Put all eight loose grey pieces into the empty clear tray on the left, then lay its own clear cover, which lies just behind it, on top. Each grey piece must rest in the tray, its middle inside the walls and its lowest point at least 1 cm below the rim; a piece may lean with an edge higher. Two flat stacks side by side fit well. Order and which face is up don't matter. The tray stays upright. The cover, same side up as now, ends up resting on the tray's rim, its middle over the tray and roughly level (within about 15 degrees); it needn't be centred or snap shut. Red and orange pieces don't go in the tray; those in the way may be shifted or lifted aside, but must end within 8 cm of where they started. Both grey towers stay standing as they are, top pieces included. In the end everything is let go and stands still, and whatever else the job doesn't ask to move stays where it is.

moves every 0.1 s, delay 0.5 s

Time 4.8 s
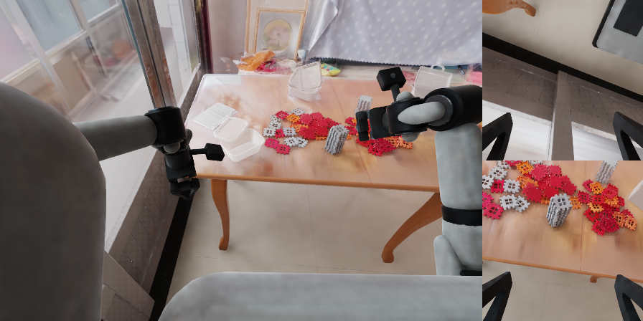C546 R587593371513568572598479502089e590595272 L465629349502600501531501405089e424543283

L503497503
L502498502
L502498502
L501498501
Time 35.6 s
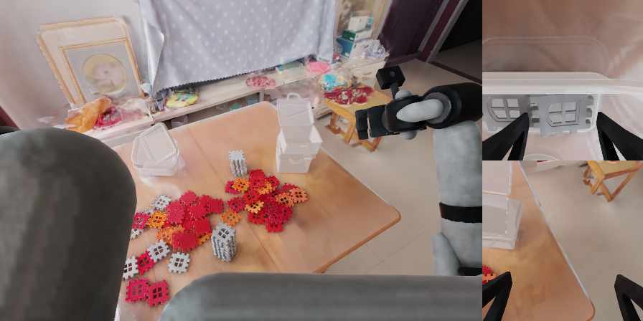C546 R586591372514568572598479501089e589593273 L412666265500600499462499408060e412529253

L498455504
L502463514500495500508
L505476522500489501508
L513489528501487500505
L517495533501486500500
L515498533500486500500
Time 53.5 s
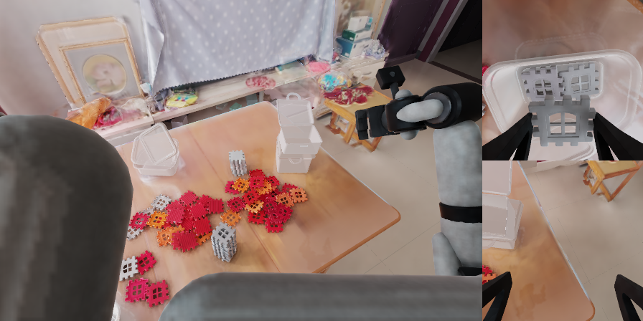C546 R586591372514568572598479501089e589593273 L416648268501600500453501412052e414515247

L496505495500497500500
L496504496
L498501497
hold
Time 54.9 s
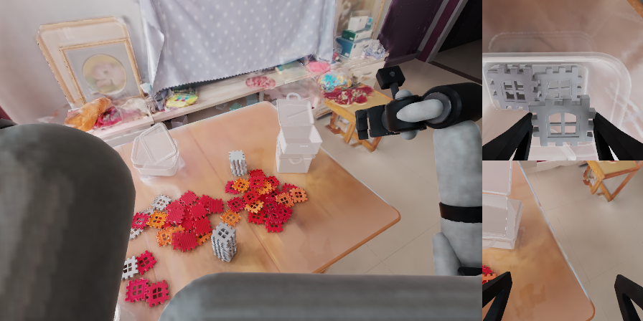C546 R586591372514568572598479501089e589593273 L412657264500600499461499408052e413522250

hold
L498499501
hold
hold
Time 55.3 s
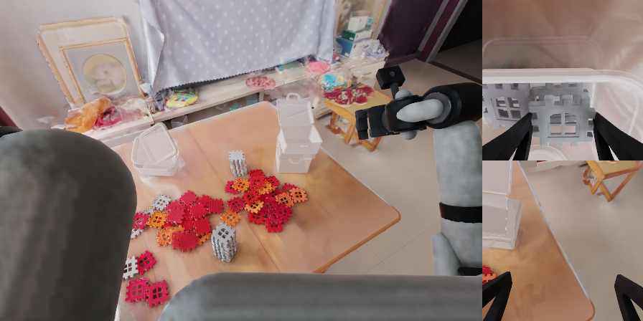C546 R586591372514568572598479501089e589593273 L412663264501600499460499408056e412527252

hold
L500490500
L500480500
L500467505
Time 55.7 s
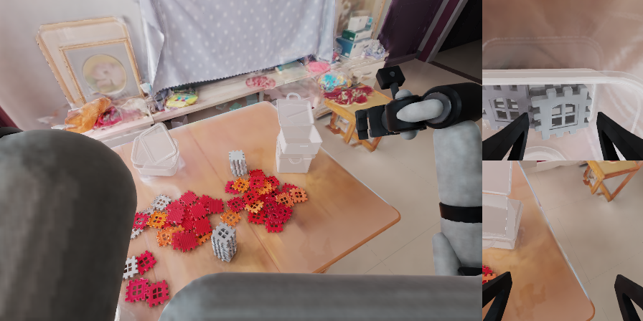C546 R586591372514568572598479501089e589593273 L412663265500600499461499408060e412528252

L499459508
L499470520500498501508
L499484528500497501508
L505494534501497500505
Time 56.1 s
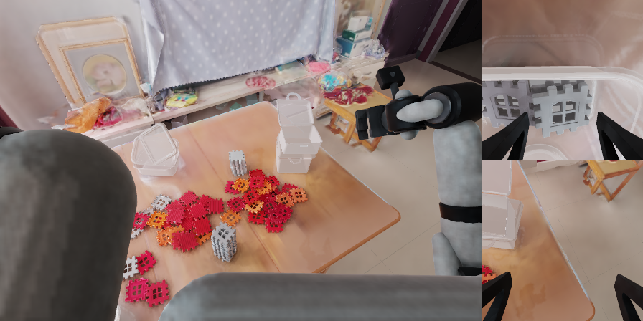C546 R586591372514568572598479501089e589593273 L412661265500600499461500408060e412526252

L508497536501497499500
L509499535
L506499536500498499500
L505499534500497500500
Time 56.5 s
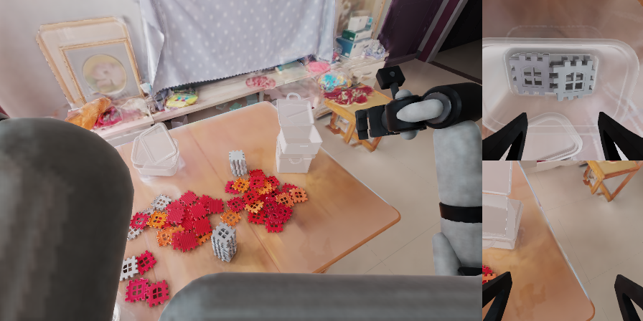C546 R586591372514568572598479501089e589593273 L411649271499600499464498407066e414516248

L504499533500497501500
L505499534500497500500
L504498535
L504499535500498500500
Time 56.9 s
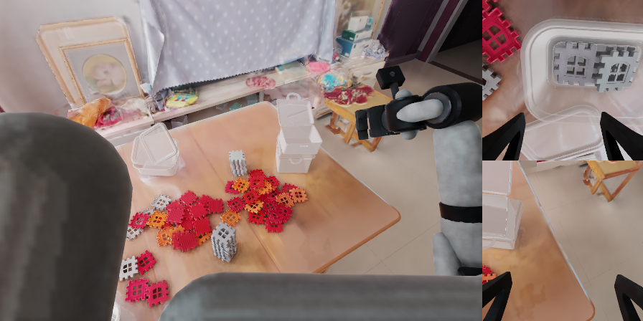C546 R586591372514568572598479501089e589593273 L414649286501600500468500405066e413519251

L505499534500497500500
L505500534500497500500
L504500534500497500500
L504500535500497501500
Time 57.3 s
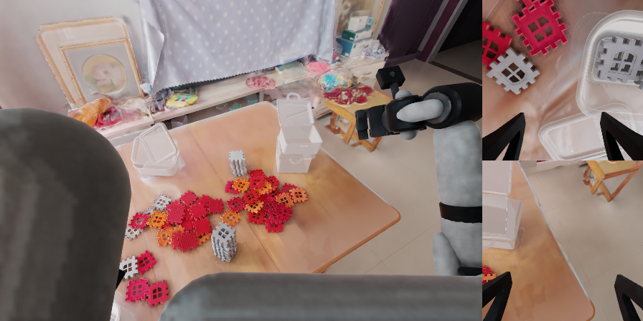C546 R586591372514568572598479501089e589593273 L416649299501600499472500404066e412523254

L505500534500497501500
L506500534500497500500
L506500534500497500500
L505500534500497500500
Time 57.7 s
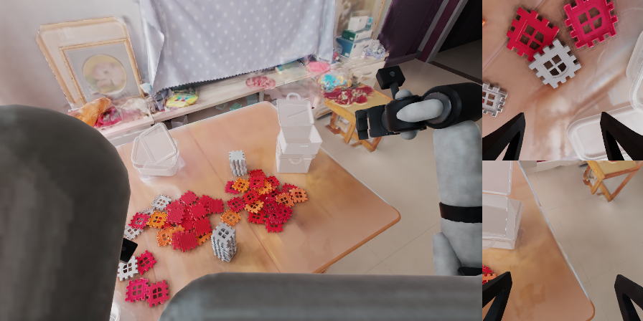C546 R586591372514568572598479501089e589593273 L418650313501600499476500403066e412529259

L506500534
L504499521500499500500
L505499517500499500500
L503501518499498500500
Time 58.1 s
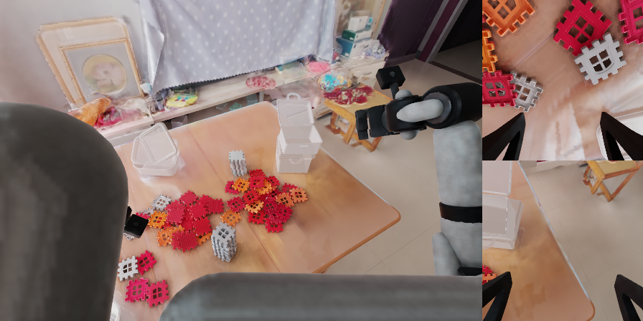C546 R586591372514568572598479501089e589593273 L419651326500600500481500402066e413535265

L502500522
L504500513
L502504506
L500506505499500501500
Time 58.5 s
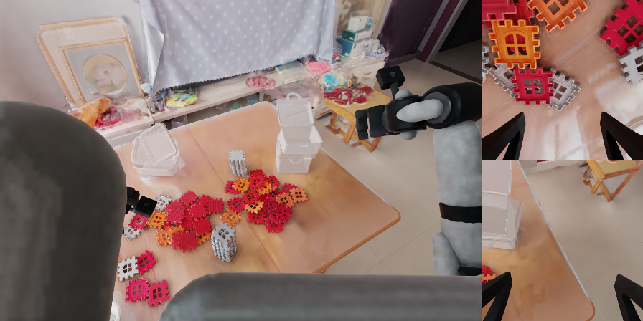C546 R586591372514568572598479501089e589593273 L421651336501600500483500401066e414541269

L500507505
L503508502
L502507502
L500505503499500500500
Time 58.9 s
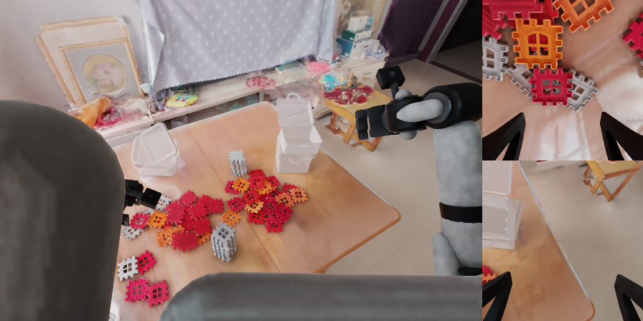C546 R586591372514568572598479501089e589593273 L421652343501600500486500401066e416545273

L501505503
L501504501
L502502499
hold
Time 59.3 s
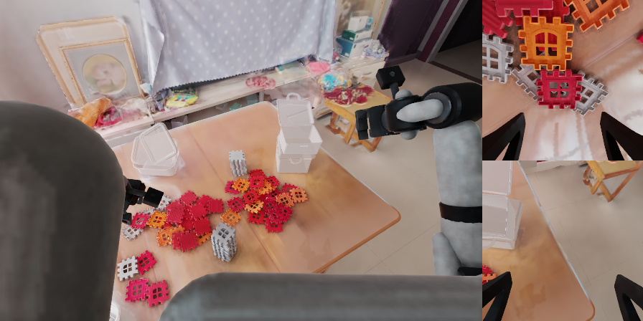C546 R586591372514568572598479501089e589593273 L421655345500600500486500401066e417547274

hold
hold
L499511499
L499521500500502500500
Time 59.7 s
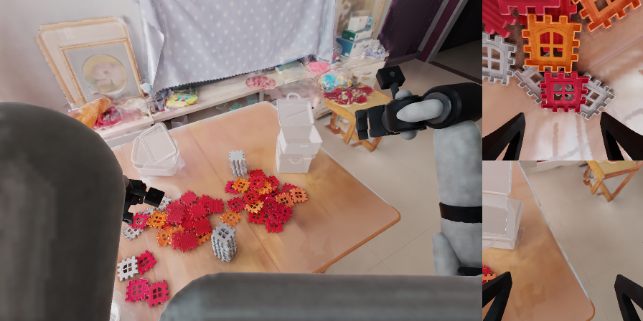C546 R586591372514568572598479501089e589593273 L422656346501600500487500401066e418549275

L501525497
L504522497
L503514501
L502509502
L501505501501501500479
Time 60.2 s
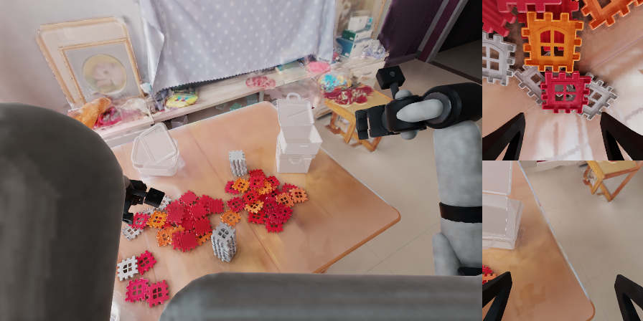C546 R586591372514568572598479501089e589593273 L420660346500600500486500401066e419552276

L500501501501501500479
L500499501500500500489
L500499500500500500494
L500499501500500500494
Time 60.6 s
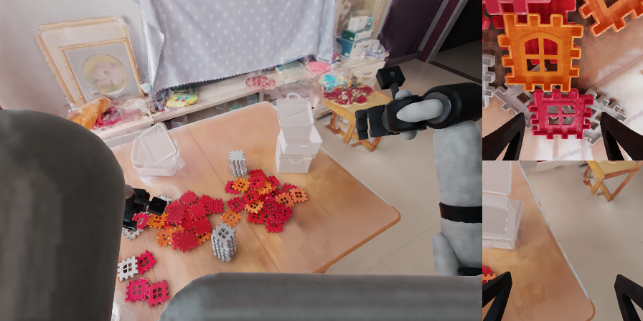C546 R586591372514568572598479501089e589593273 L421667345500600499485499401066e421557277

L500499501500500500494
L500494500500500500504
L500488500
L500481500
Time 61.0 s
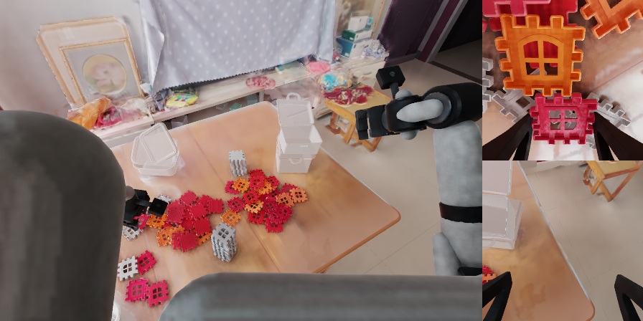C546 R586591372514568572598479501089e589593273 L421667345500600499485499401052e421557277

L497474501
L495482501
L496492500
L498498498
L498500497
L498500497
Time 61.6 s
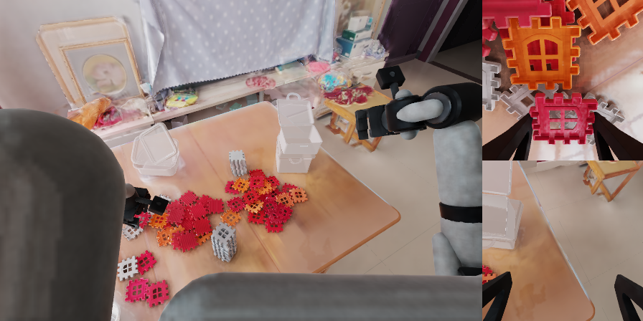C546 R586591372514568572598479501089e589593273 L423662345501600499484500401052e420555277

L499500497
L499499497
L498499498
hold
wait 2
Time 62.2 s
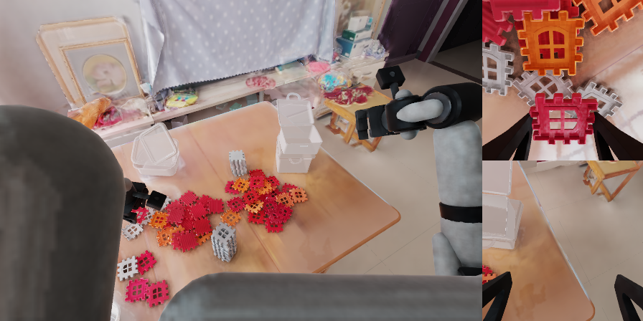C546 R586591372514568572598479501089e589593273 L422660346501600500484500401052e419552276

L490501509
L478503518
L472505523
L478508520
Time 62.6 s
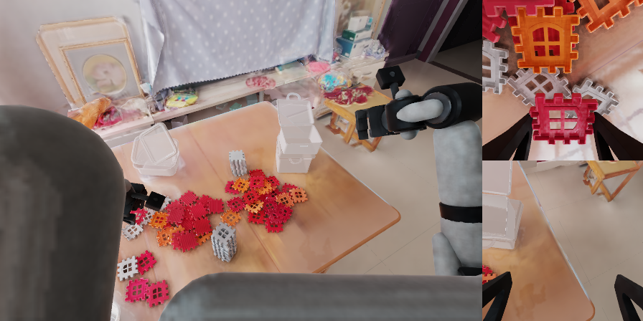C546 R586591372514568572598479501089e589593273 L421660345500600499484500401052e419553277

L492515513
L500520506
L506519501
L507515500
L504507500501500499514
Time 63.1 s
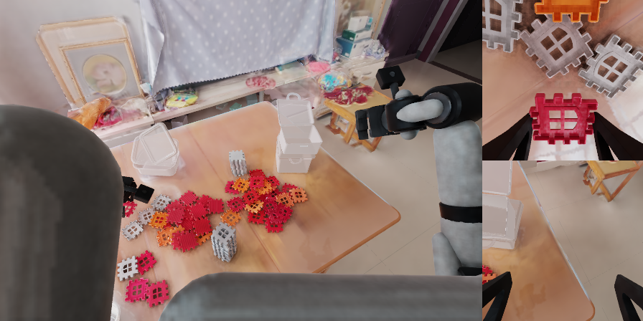C546 R586591372514568572598479501089e589593273 L409661354499600500485500401052e423558281

L503502501501500499510
L503501500500501499505
hold
hold
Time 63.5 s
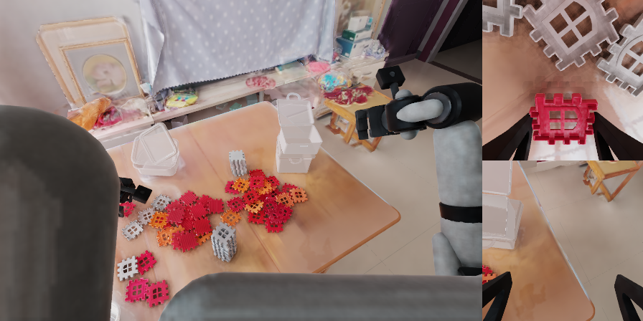C546 R586591372514568572598479501089e589593273 L408667355499600499485499401052e429564286

hold
L501490500
L500480500
L498472498501499501506
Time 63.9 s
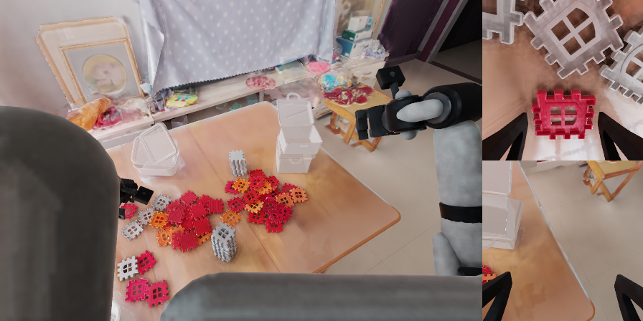C546 R586591372514568572598479501089e589593273 L408667355500600499485499401062e430564287

L493466498502498502506
L495476495501492502500
L496488494500484502500
L500493492499481501500
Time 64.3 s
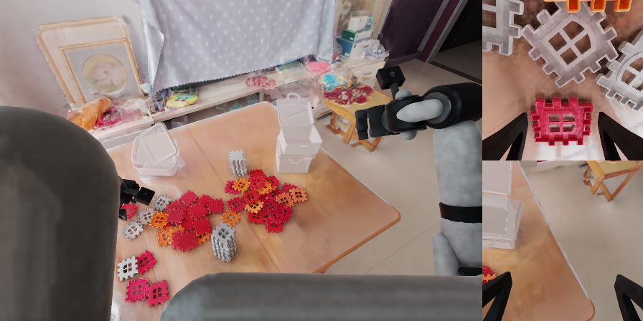C546 R586591372514568572598479501089e589593273 L411667354502600498483499401062e428563286

L503494491500481500500
L503492491500482500500
L500492491500481501500
L502492491501481501500
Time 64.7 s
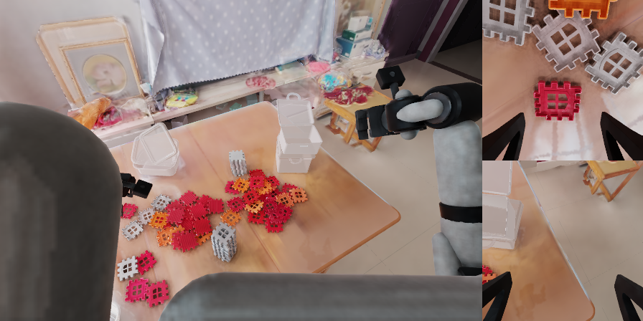C546 R586591372514568572598479501089e589593273 L410658353501600500493500400067e422555281

L504493491501482501500
L504493490500482501500
L503494490500481500500
L504494490501481500500
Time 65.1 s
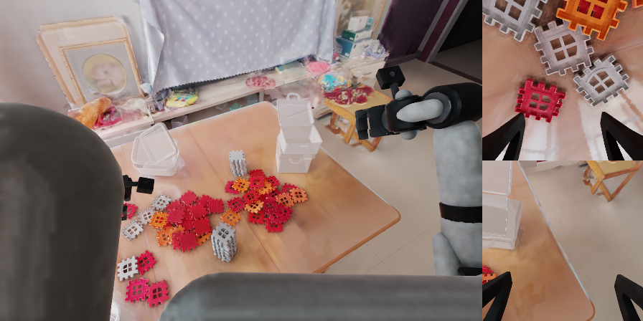C546 R586591372514568572598479501089e589593273 L413657349501600499521498402067e419552278

L502495490500481501500
L502498491500482501500
L502499492500482500500
L502500495500489500500
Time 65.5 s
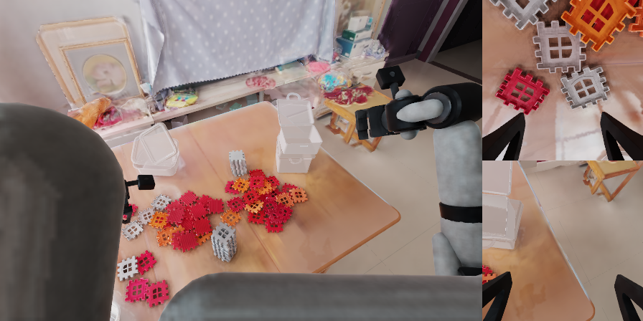C546 R586591372514568572598479501089e589593273 L415655344501600499550499413067e418550276

L500502496500496501500
L501504497500498500500
L503505496500497500500
L502505496500497500500
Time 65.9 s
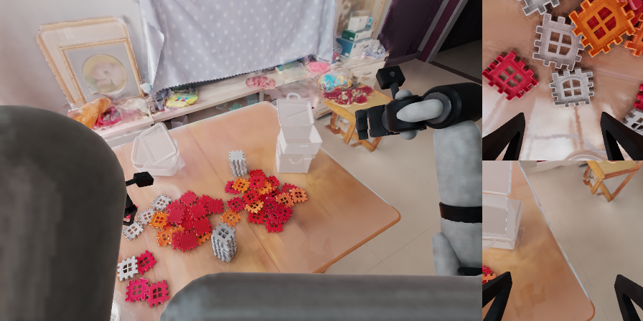C546 R586591372514568572598479501089e589593273 L417654341501600500571499430067e417550275

L502503497
L502501500
L501499501
L501499501
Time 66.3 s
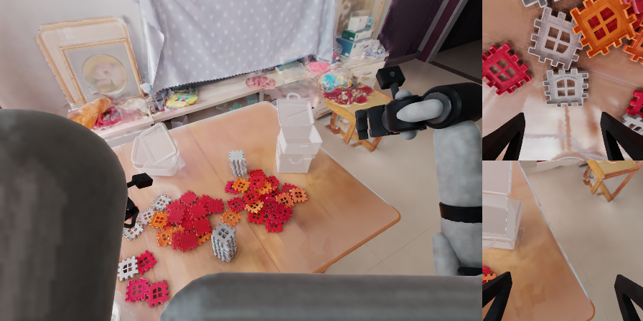C546 R586591372514568572598479501089e589593273 L417655339500600500575500434067e417551274

hold
hold
L501498501
hold
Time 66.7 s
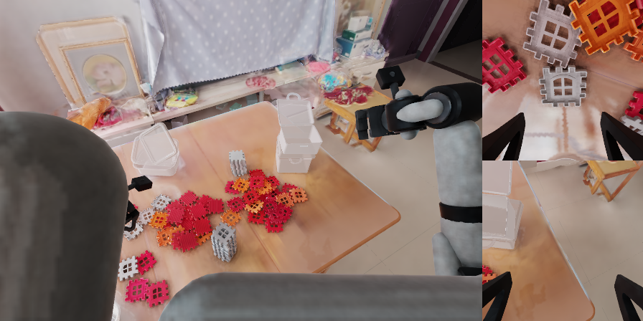C546 R586591372514568572598479501089e589593273 L417656338500600499576499435067e417552274

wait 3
L500509500500498500500
L500519501500497500500
L502525499
L502524497499499500500
L502517500
L501512502
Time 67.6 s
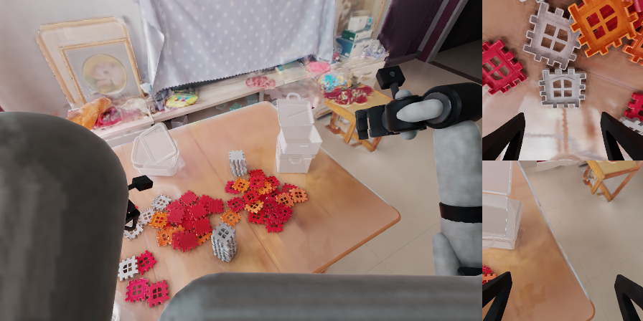C546 R586591372514568572598479501089e589593273 L417657339500600500576500435067e418553274

L500510501
L500508501
L500505500500500500479
L501502501501500500479
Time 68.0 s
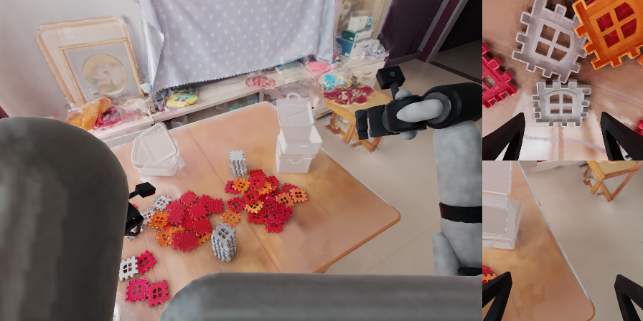C546 R586591372514568572598479501089e589593273 L418666338500600499578499438067e420559276

L500500501501500500489
L500500500500501500494
L499501499500501500494
L500500499500500500494
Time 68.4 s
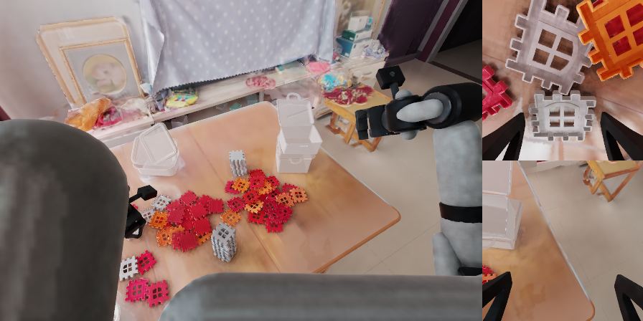C546 R586591372514568572598479501089e589593273 L418669338500600499578499438057e421561276

L500492499500500500504
L500484498
L498480491500506500500
L495479485500511501500
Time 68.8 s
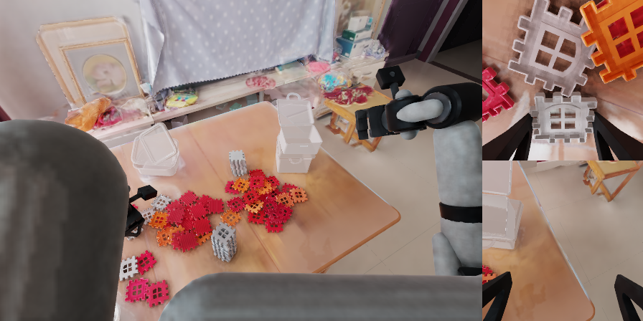C546 R586591372514568572598479501089e589593273 L418669339500600500578500438052e421561276

L493478477500516501500
L495478473500518501500
L493477471500519501500
L493477472500519501500
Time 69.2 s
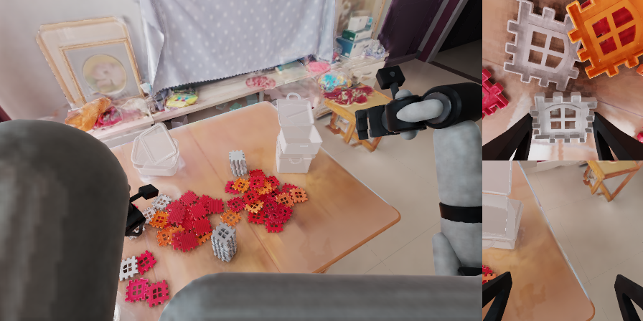C546 R586591372514568572598479501089e589593273 L419665337501600500576499435052e419557274

L493477472500519502500
L494478472500519501500
L495482470500519501500
L494486469500518501500
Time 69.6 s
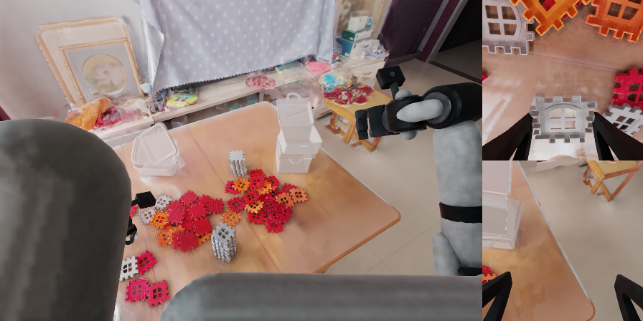C546 R586591372514568572598479501089e589593273 L419658326502600500557499418052e414545267

L496491467500518501500
L496494468500519501500
L497496466500519501500
L497498464500519501500
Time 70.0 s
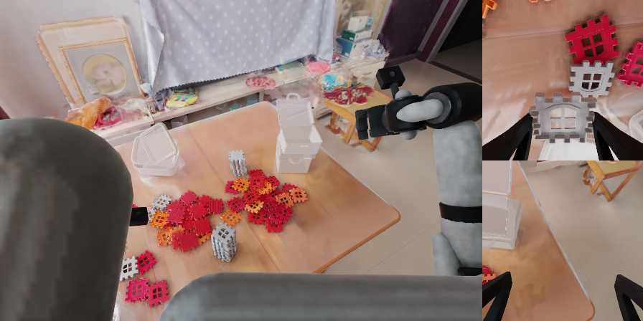C546 R586591372514568572598479501089e589593273 L418651314501600500532499405052e411533260

L498498463499519500500
L498498466500517500500
L498498478500510501500
L499498481499509501500
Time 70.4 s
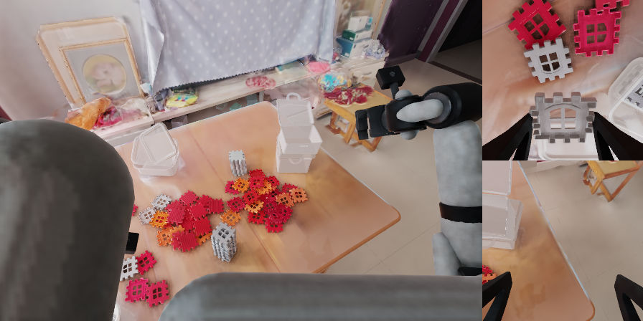C546 R586591372514568572598479501089e589593273 L417649302501600500504500400052e411524255

L501498483500511500500
L500499480500510500500
L499499482500508500500
L500501489500505500500
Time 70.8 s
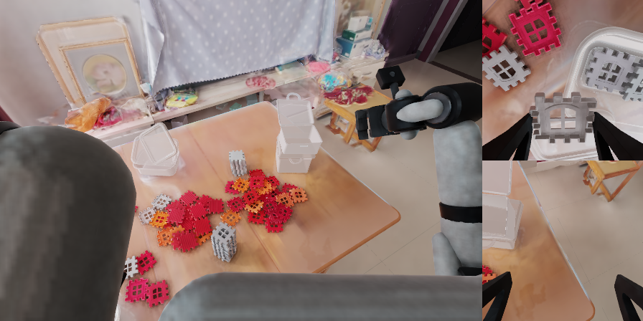C546 R586591372514568572598479501089e589593273 L416649289500600499482499402052e412519252

L500504492500503500500
L501505493500503500500
L501505493499503500500
L500505494499503500500
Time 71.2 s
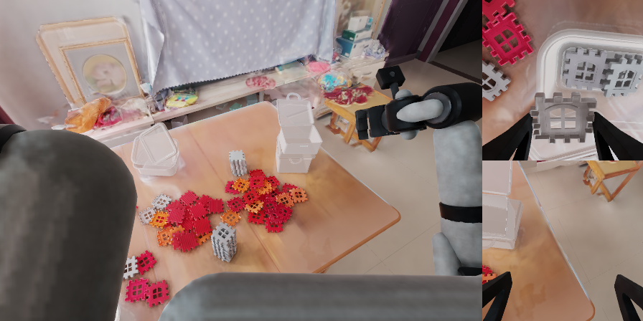C546 R586591372514568572598479501089e589593273 L416648283500600500468500405052e413517251

L500506494500503499500
L500504496
L500502497
hold
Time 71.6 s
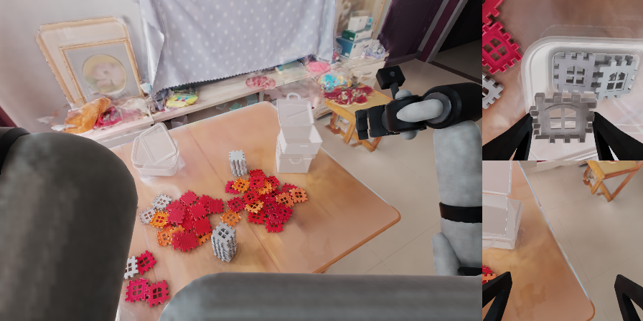C546 R586591372514568572598479501089e589593273 L417650280500600500464500407052e413518251

hold
hold
hold
hold
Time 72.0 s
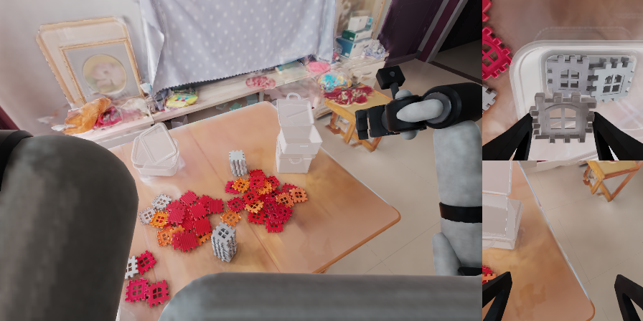C546 R586591372514568572598479501089e589593273 L416651279500600500461500408052e412520251

hold
L501509498
L501518496
L502520496
L501517500
L499512504
L499510504
L499505503501501501514
L498501503501501501507
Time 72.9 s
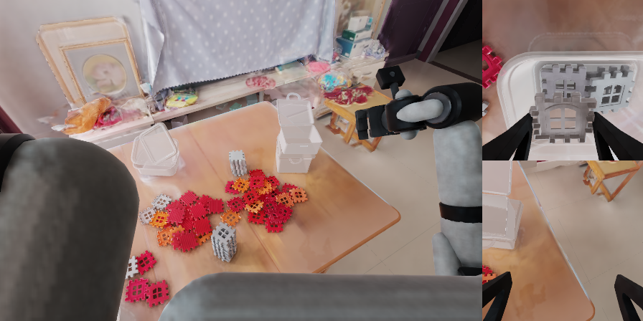C546 R586591372514568572598479501089e589593273 L417657276502600498461499408052e412523252

L498498504
L498498504
L498498503
L498498503
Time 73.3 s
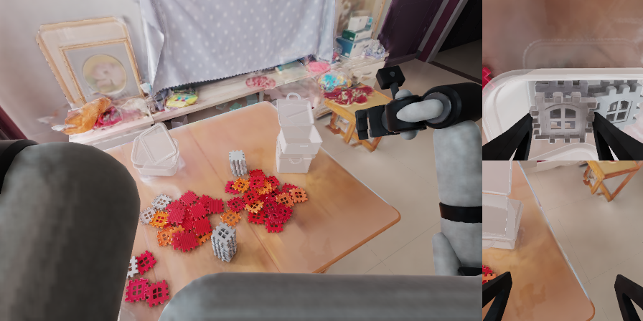C546 R586591372514568572598479501089e589593273 L418662276502600499460499408056e411528253

L498498503
L498488502
L499478501
L499468507500498501500
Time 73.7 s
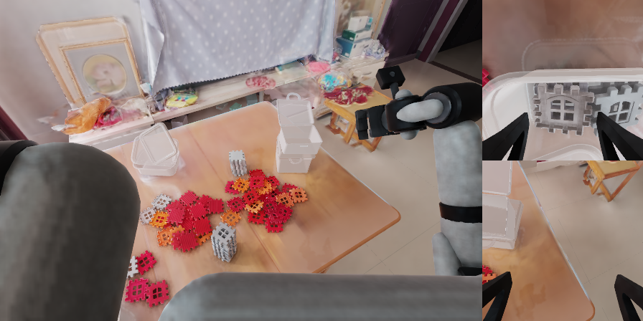C546 R586591372514568572598479501089e589593273 L418662276502600499460500408060e411528253

L499464512499496501500
L501475523499491500508
L500488530500487500508
L504496536501487500505
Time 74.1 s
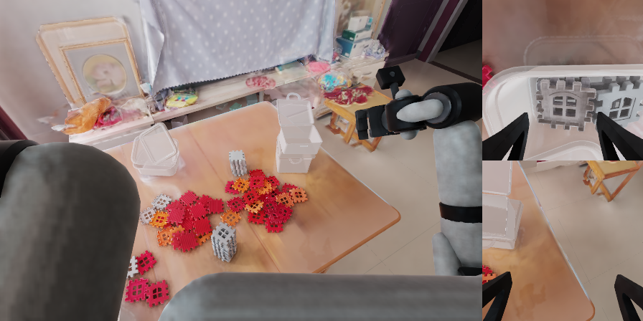C546 R586591372514568572598479501089e589593273 L417658278501600500460501408060e411525253

L505499536500488500500
L504500536500488499500
L503499536500488499500
L503500535499488500500
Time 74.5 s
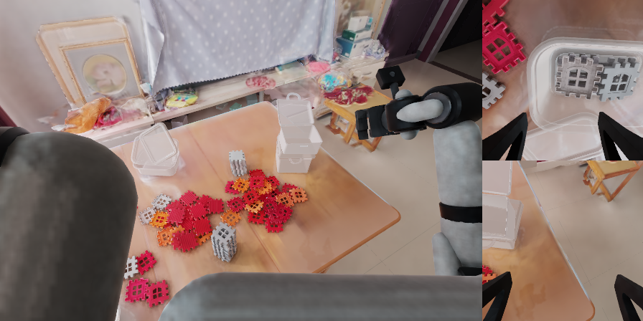C546 R586591372514568572598479501089e589593273 L417649286501600499471500404066e412519251

L504500536500488500500
L506501536500487499500
L505501534500487499500
L505501535500488499500
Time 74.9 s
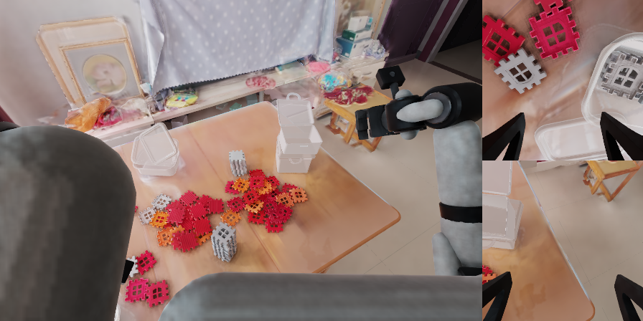C546 R586591372514568572598479501089e589593273 L418649300501600500489500401066e411524254

L506500536500488499500
L506500536500488499500
L507501536499488499500
L506501535499488499500
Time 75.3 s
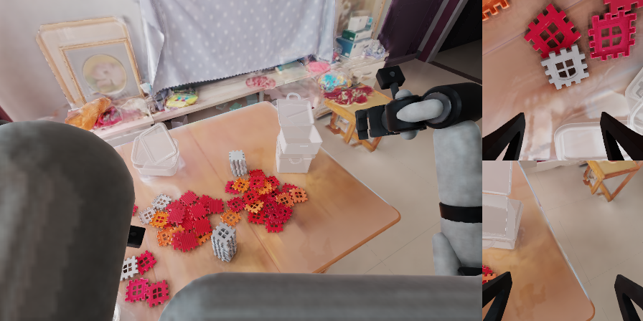C546 R586591372514568572598479501089e589593273 L419649315500600500508500400066e411531259

L508501535500488499500
L507500521500493499500
L507500518500494498500
L503501518499492499500
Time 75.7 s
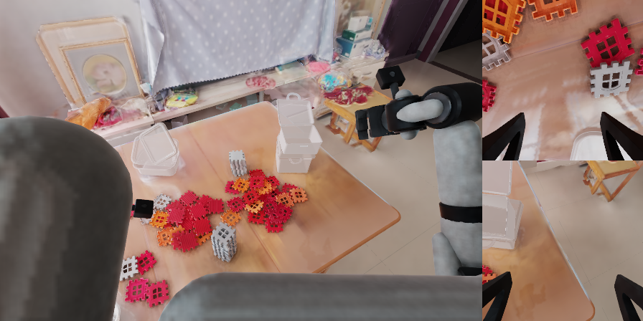C546 R586591372514568572598479501089e589593273 L420650329499600500525500403066e412539265

L503500522500492499500
L507499515500496499500
L505503509500498499500
L501506507500498500500
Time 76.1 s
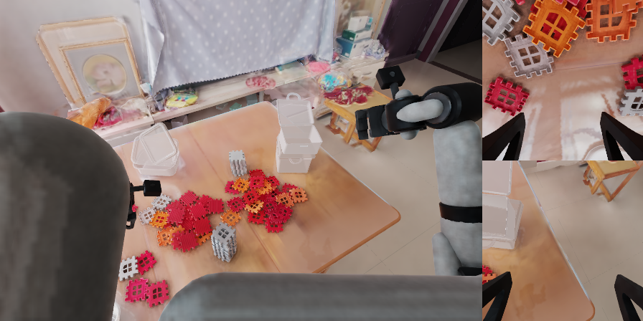C546 R586591372514568572598479501089e589593273 L422651339500600500537500407066e415546271

L501507506
L503507504499498499500
L503507502
L502507502
